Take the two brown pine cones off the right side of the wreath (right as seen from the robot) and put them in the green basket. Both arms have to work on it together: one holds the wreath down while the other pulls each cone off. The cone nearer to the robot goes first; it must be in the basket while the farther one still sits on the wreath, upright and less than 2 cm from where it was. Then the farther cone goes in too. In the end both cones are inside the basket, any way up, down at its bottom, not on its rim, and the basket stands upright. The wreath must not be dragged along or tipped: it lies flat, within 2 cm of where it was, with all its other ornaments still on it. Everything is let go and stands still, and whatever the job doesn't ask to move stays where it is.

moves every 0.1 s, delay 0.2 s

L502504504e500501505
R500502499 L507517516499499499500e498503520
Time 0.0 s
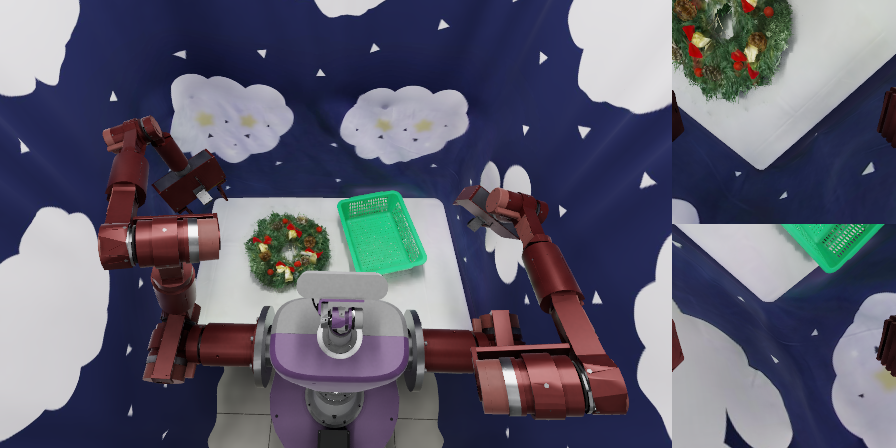C558 R597709398495583556421463548092e573618272 L410712403513599499427509433092e426615322

R500502499 L514534529497498499500e497508540
L522552538496498498500e496514557
L530568541495498496500e496522567
L536580539493496495500e496531574
L539588533493495495500e496539574
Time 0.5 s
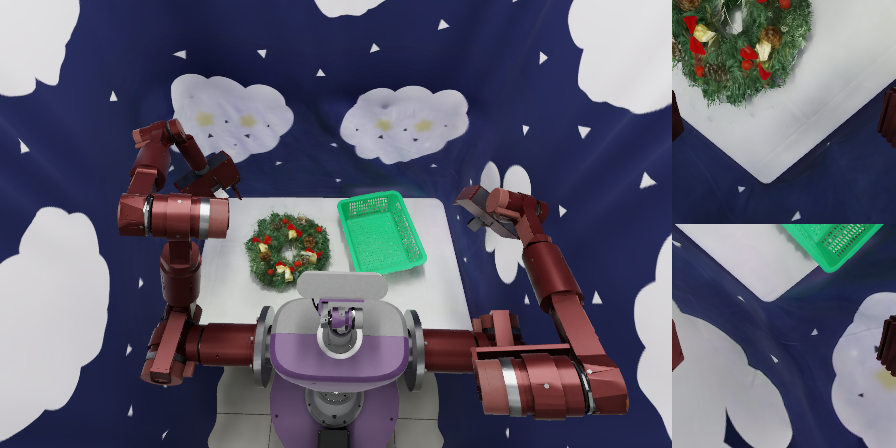C558 R597709398496583556421463548092e573618272 L418729415515599495428507431092e426620338

L541591524493494494500e496544569
L540587515492493494500e496547561
L535576507493494495500e496545550
L527559502495495496500e497536535
L516535500497496498500e498522520
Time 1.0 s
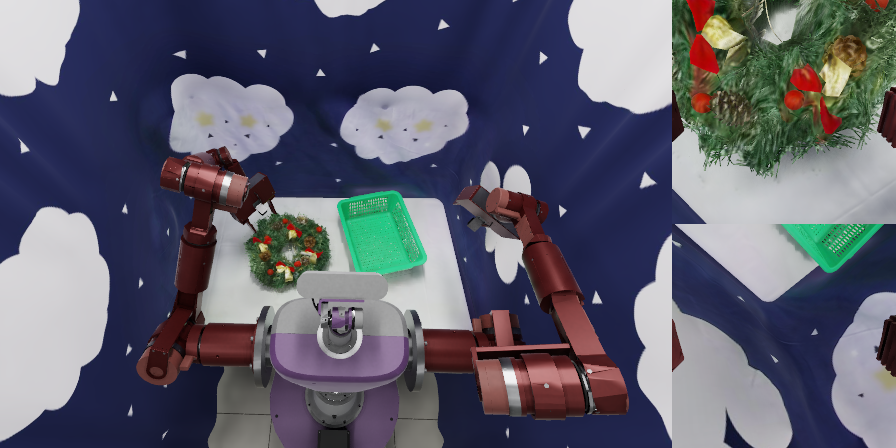C558 R597709398496583556421463548092e573618272 L440773428525595483436503423092e426639372

L506514500e498509508
L501502501
L499499502
L499499502
L499500502
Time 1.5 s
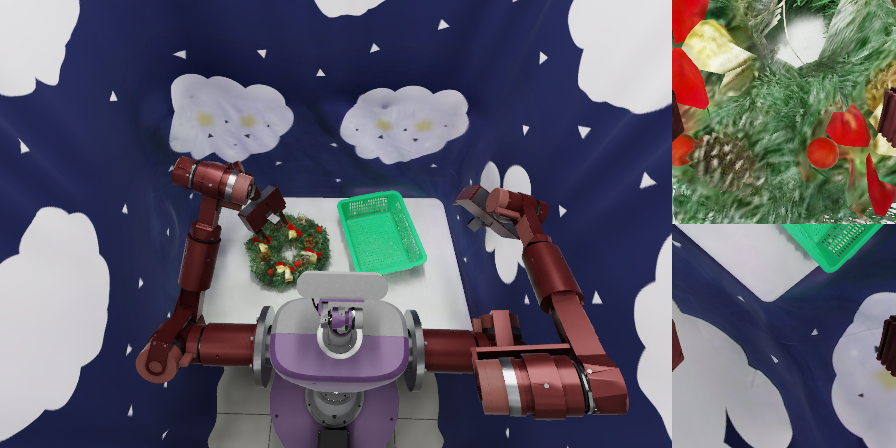C558 R597709398496583556421463548092e573618272 L447786427528594480439502421092e425648380

L499500501
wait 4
R499502500e500499502
R495507501497499499500e499498508
R489513502493498497500e499495517
R484520503490497495500e499494526
R479526503487496494500e498493533
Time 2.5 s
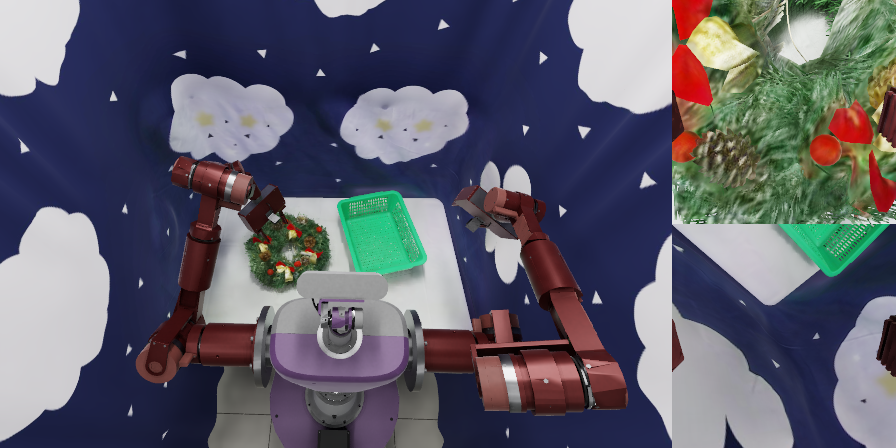C558 R595711398496584554420465549092e573618275 L447786428528594481439502421092e425648380

R475532502485495493500e497493541
R471537501484494492500e496495547
R467540501484494491500e495497553
R464542501483494490500e495501559
R461544500484494489500e494505564
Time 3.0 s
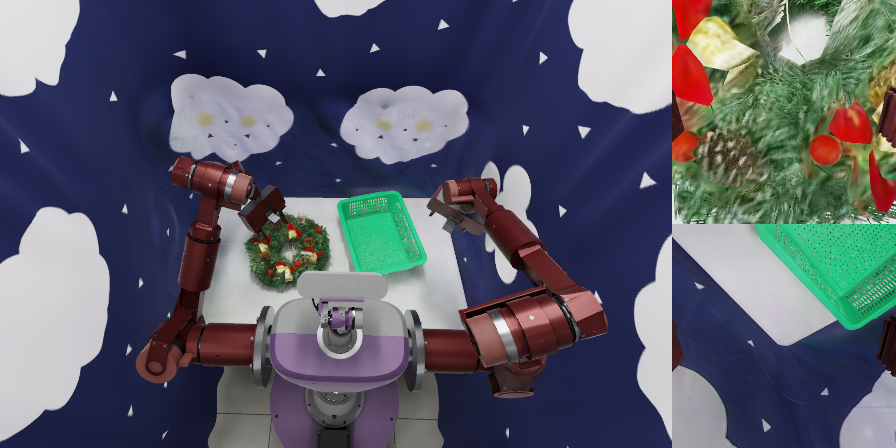C558 R583727400503595530414487549092e573615295 L447786428528594481439502421092e425648380

R456546500485493489500e494511566
R451546499487493490500e493516568
R446545498490493491500e493522567
R442544498492494493500e492529566
R436543498495495495500e491535565
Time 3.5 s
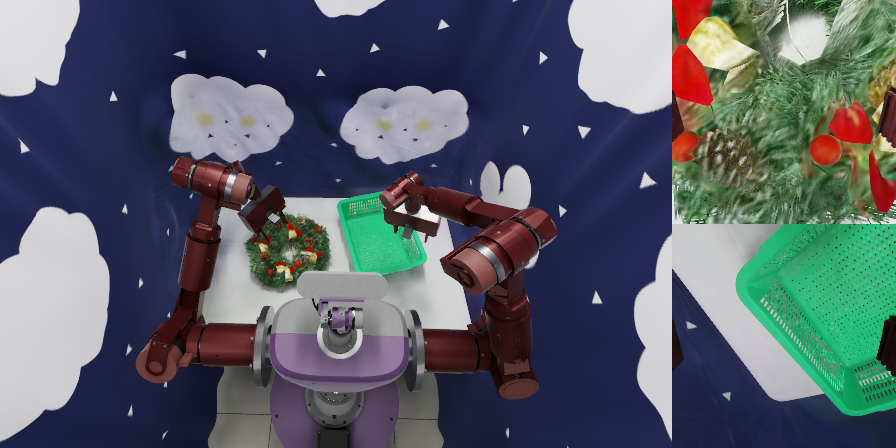C558 R560749401519598506410515540092e571620328 L447786428528594481439502421092e425648380

R432541496497497498500e491540562
R429537495498499501500e491545557
R428532494500501503500e491549552
R428527494502504505500e491551547
R430522494502507507500e491553541
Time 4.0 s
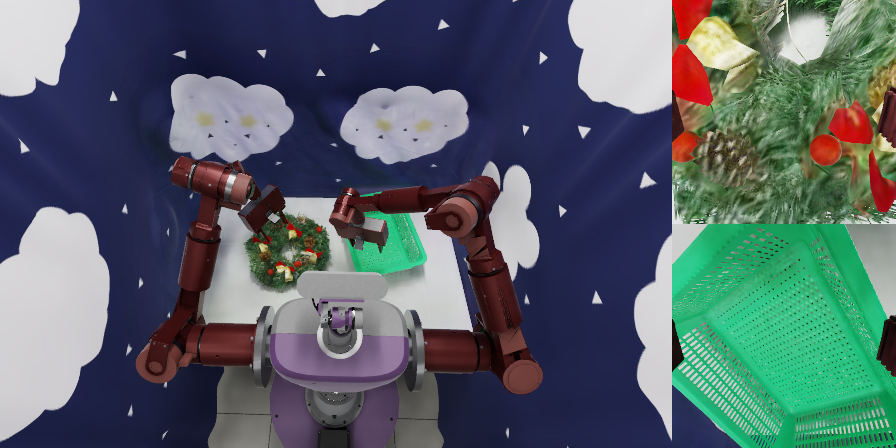C558 R525769401523597501409521536092e567640360 L447786428528594481439502421092e425648380

R434518495501510508500e491554535
R440514497501513508500e491553529
R447511499501514508500e491550523
R454509501501515508500e492547518
R462508502500516506500e493543514
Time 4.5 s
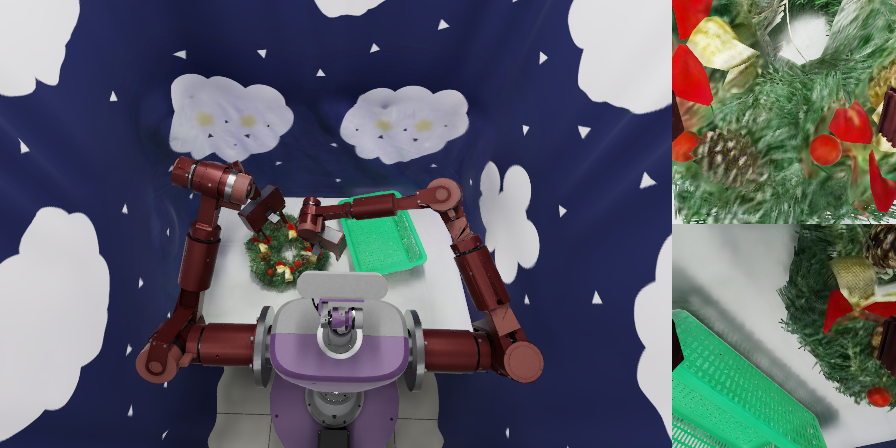C558 R491779401511599502415508553092e563666379 L447786428528594481439502421092e425648380

R470507503499515505500e493538510
R477506503499513505500e496532507
R484504503499511503500e497525505
R489504502499508502500e497519503
R494503502500505501500e499511502
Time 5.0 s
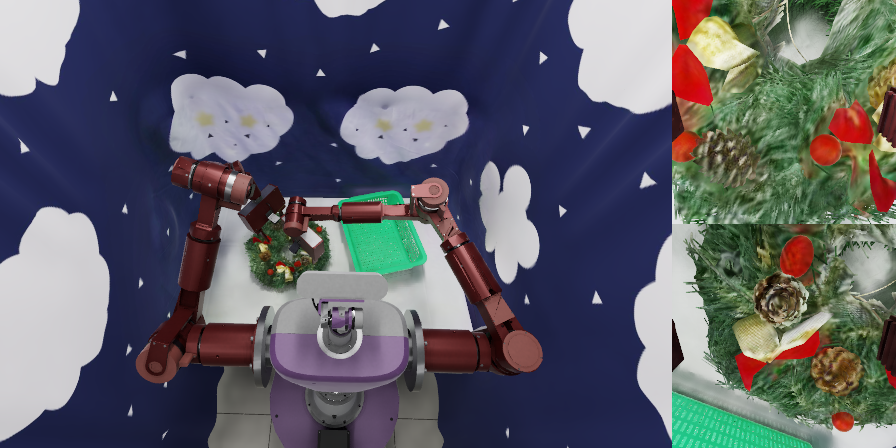C558 R474782404501600501432500573092e560685385 L447786428528594481439502421092e425648380

R498501500e500504501
hold
hold
hold
hold
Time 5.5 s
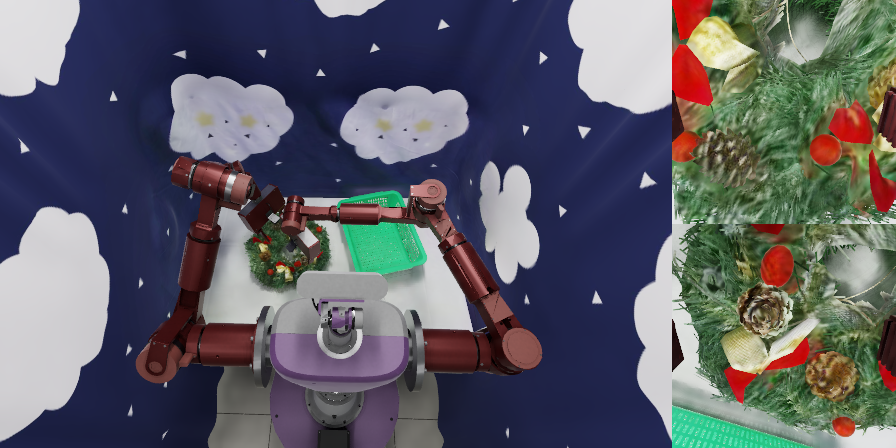C558 R472783404500600501437499577092e559690386 L447786428528594481439502421092e425648380

R500503500500500500460 L499502501500500499460
R501505499500500500460 L498503502500499500460
R502506498500500500474 L497503502500498500460
R502506499500500500488e505514505 L497504501500498500460e481500504
R502506499500501500494e505517505 L498504501500499500460e479501504
R501507498 L497503502500499500474
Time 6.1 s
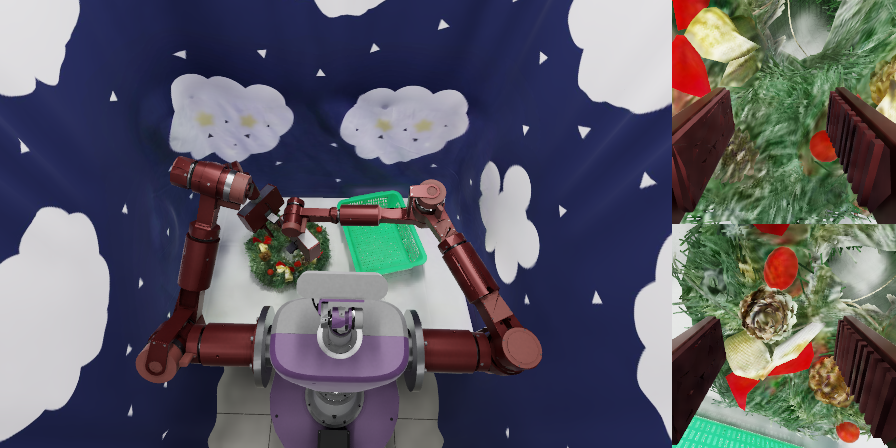C558 R472784404500600501437499577049e560691386 L445786428529594482441502419035e424649381

R501507498 L499507501500499500494
R502506499 L500512500
R502506499e504513503 L500513500
R502506499e504516503 L500513500
R501507498 L500513500
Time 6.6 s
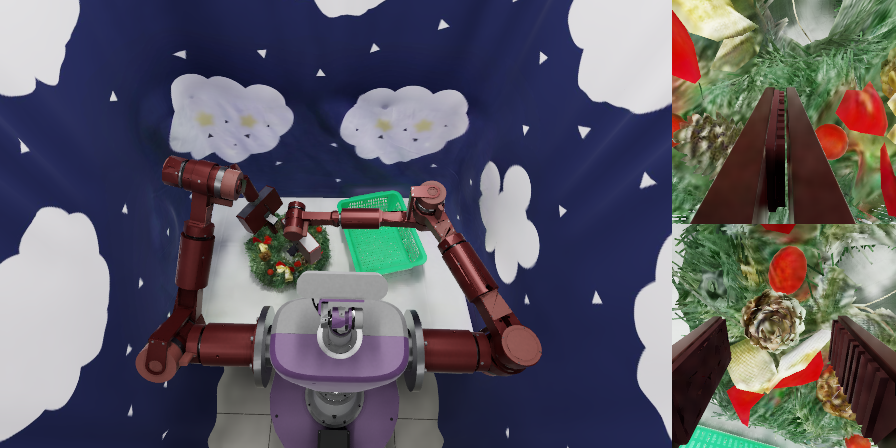C558 R473788403500600501437499578046e561696388 L444790429529594482443502418000e419650383

R501507498 L500513499e493508506
R501510499 L500513500e493508506
R501513500 L500512500
R500512500e502518501 L500510499
R500510500e502519501 L500509499
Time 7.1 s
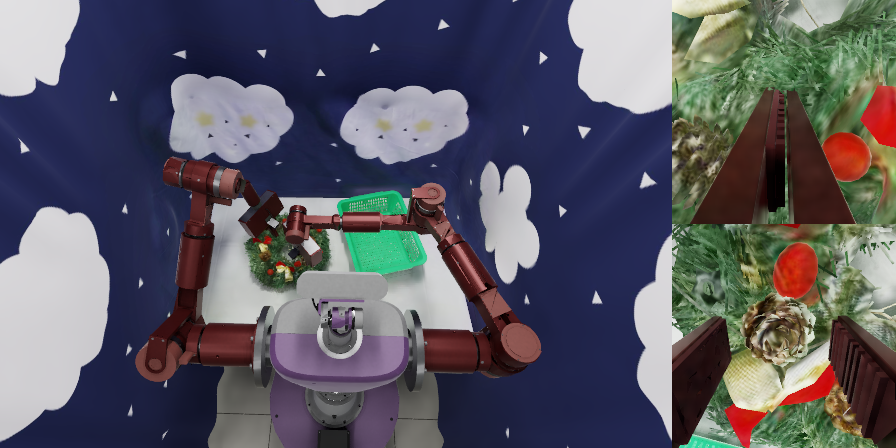C558 R473792402500600501437499578046e562702388 L445797429529594482443502418000e417654386

R500508499 L500508500
R500505499 L500508500
R500502500500500500460 L500505500
R500501500500500500460 L500502500
R500500500500500500469
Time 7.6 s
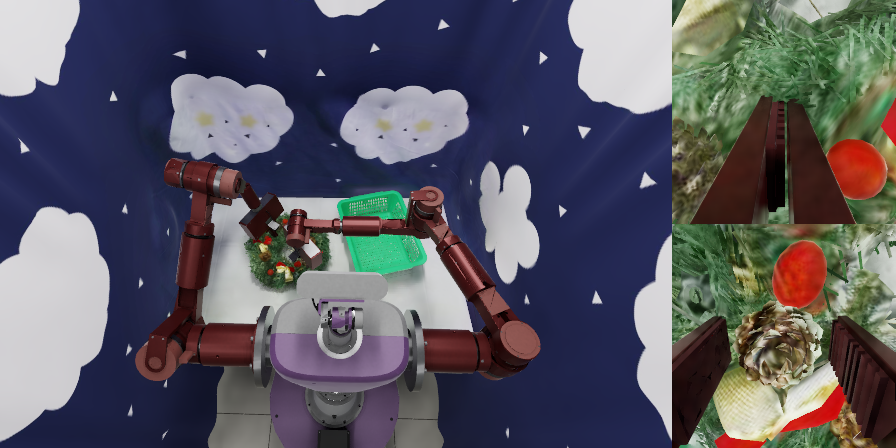C558 R473796402500600501437499578039e562707389 L444800429530594482443502418000e416657388

R500500500500500500469
R500500500500500500469
R500499499
R501497497
R500495495e504507501
R501493494e504508501
R500493493
R500493494
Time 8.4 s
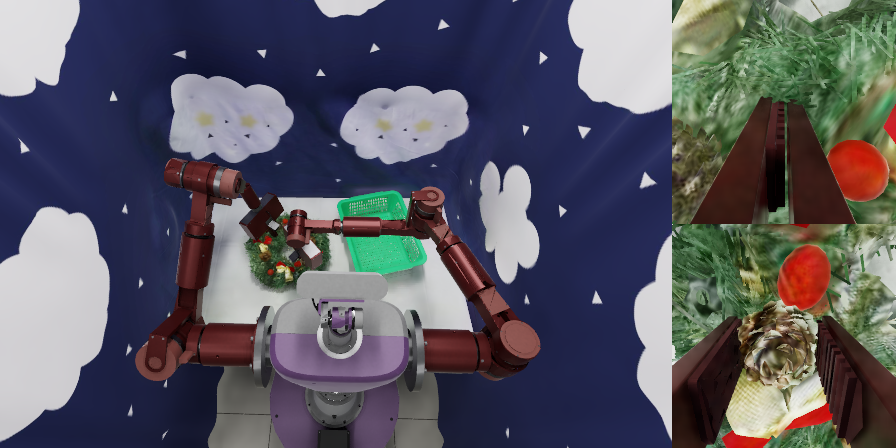C558 R473795401500600501437499578032e563708389 L445800429530594482443502418000e416657388

R500491495
R501491496
R500491498e502503501
R500495499e502507501
R500496499
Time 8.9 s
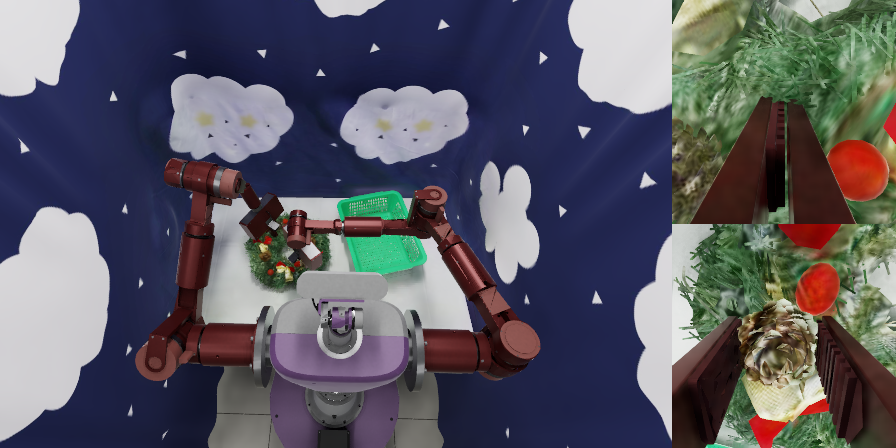C558 R473791398500600501437499578032e563708389 L445800429530594482443502418000e416657388

R500494500
R500493500
R500494500
R500495500
R500495500
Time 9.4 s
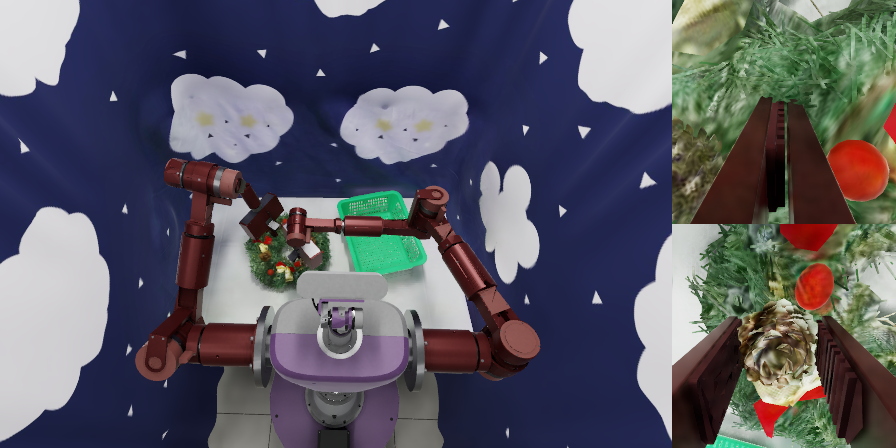C558 R473788398500600501437499578032e564708389 L445800429530594482443502418000e416657388

R500495500e501505500
R500496500e501506500
R500497499
R500497499
R500498500
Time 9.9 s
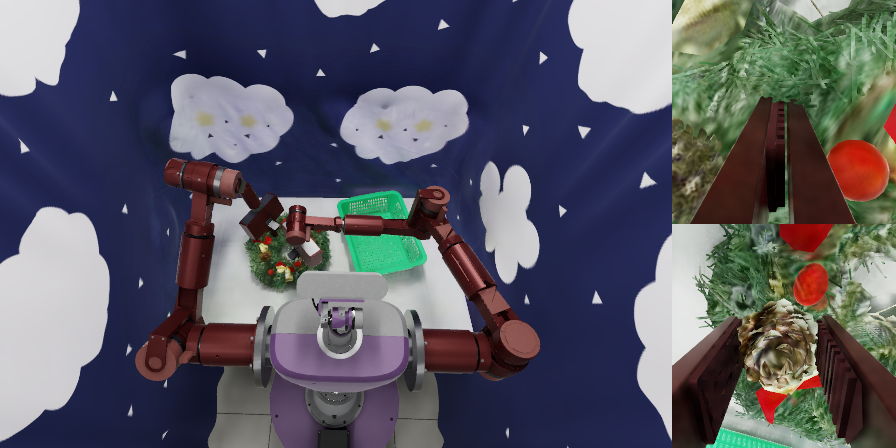C558 R473786398500600501437499578032e564709389 L445800429530594482443502418000e416657388

R500498500
R500497500
R500497500
R500497500
R500497500
R500497500e501505500
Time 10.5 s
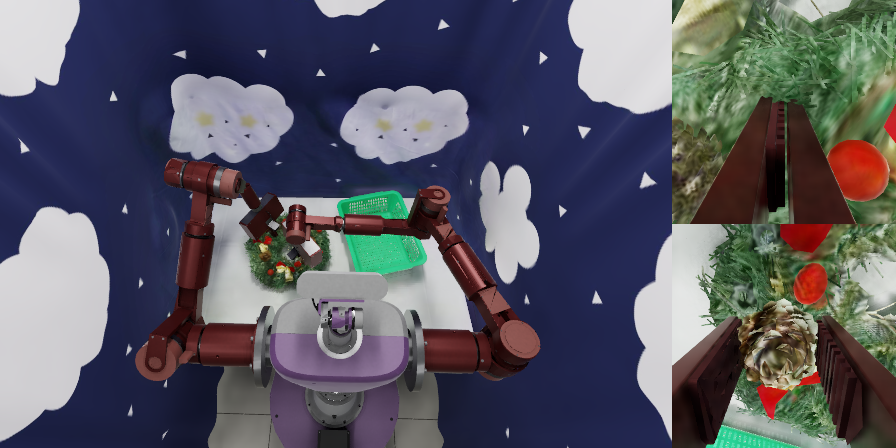C558 R473784398500600501437499578032e564708389 L445800429530594482443502418000e416657388

R500498500e501506500
R500498499
R500497499
R500497500
hold
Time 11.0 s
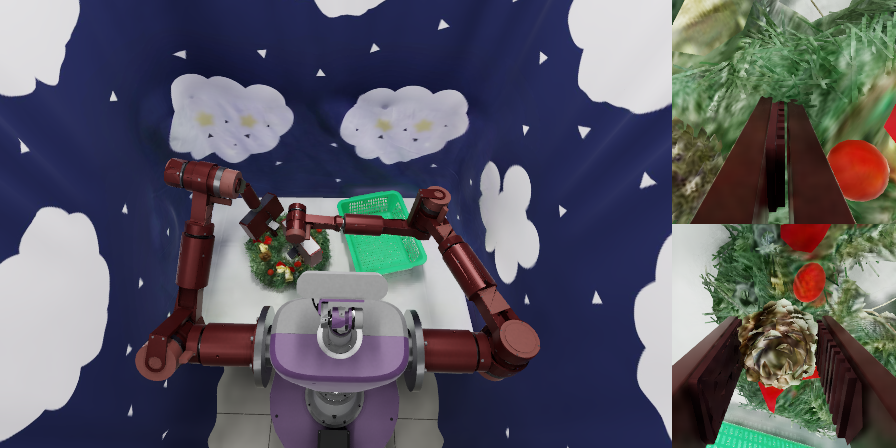C558 R473783398500600501437499578032e564709389 L445800429530594482443502418000e416657388

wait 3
R505500504500499500490e505494502
R518502518502495499490e516478506
R536501535504492498490e530458508
R554496548505492498490e542440506
R568489556506493498490e549428500
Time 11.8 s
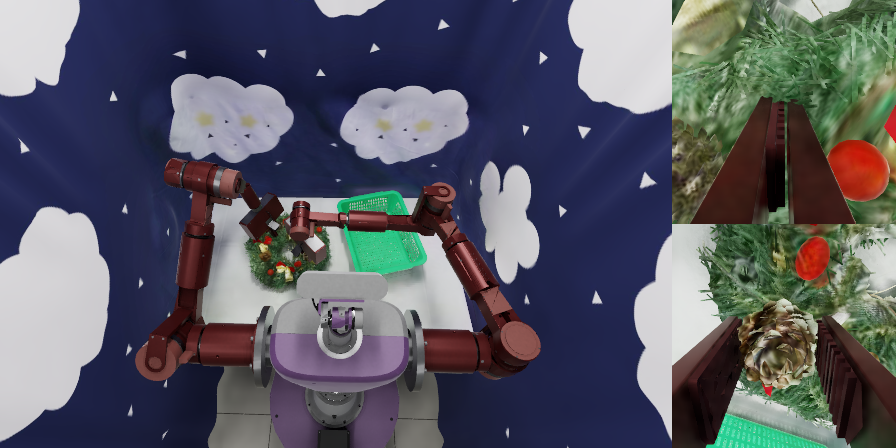C558 R479783403501600502433499574032e569702390 L445800429530594482443502418000e416657388

R575480559506496499490e551425491
R573474554505499501490e547432484
R560474542504501502490e538446482
R539481526503502502490e524467486
R516492510e510486494
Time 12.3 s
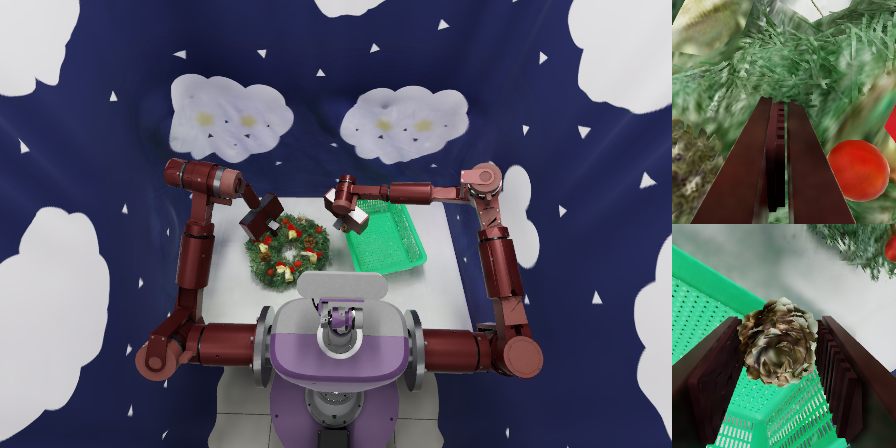C558 R514775428501599511427493568032e590670387 L445800429530594482443502418000e416657388

R503498502
hold
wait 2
R509522506500500498490e499511506
R533571515499500495490e500534516
R552607515498499493490e502552522
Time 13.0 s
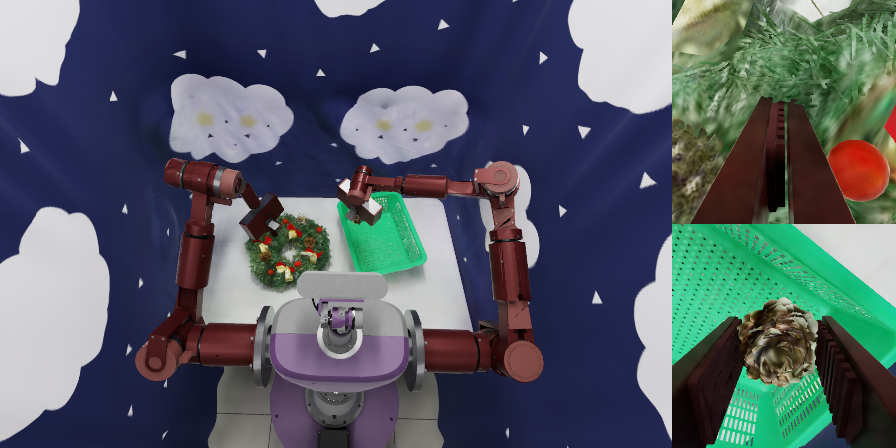C558 R522773433500599513428491569032e596664384 L445800429530594482443502418000e416657388

R546591507498498494490e502545517
R520542500499499497490e501521507
R503508500
hold
hold
